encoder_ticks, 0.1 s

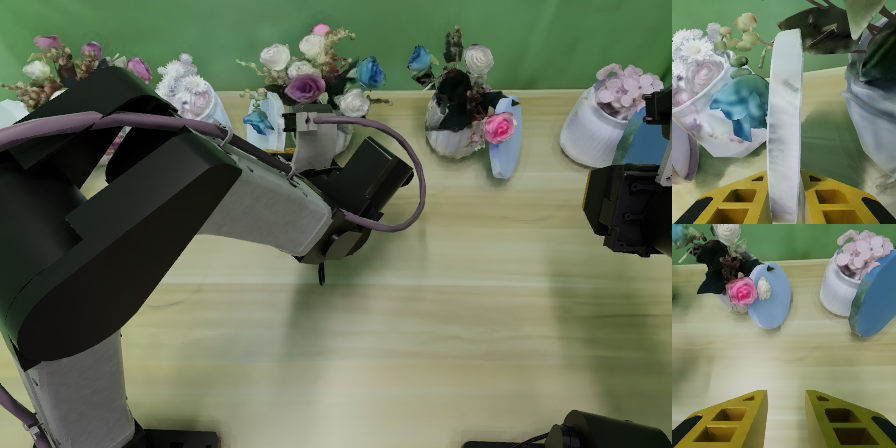R joints -10 41 45 -47 -8 -7, 236 -248 212, 75 1 -67, 1 -100 0, 19. L joints -43 113 50 5 -68 -29, 372 97 61, 78 54 -31, 39 -81 -43, 12. Camera -5 -4 575, 47 3 -88, 3 -100 -1
1930,2509,2558,1515,1961,1971,19,1560,3334,2622,2099,1279,1719,12

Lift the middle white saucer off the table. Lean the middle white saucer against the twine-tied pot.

1930,2509,2558,1515,1961,1971,20,1561,3344,2638,2104,1297,1737,0
